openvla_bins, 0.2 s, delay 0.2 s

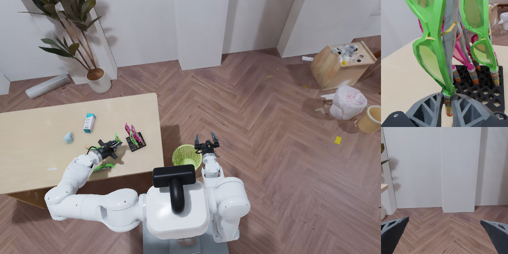R 91 49 1422, -13 -78 62, 99 -10 8, 85. L -433 96 1402, 54 -43 73, 72 68 -13, 10. Camera 1326, -2 -51 -86

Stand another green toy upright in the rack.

128 128 128 128 128 128 255 137 122 136 128 128 128 0
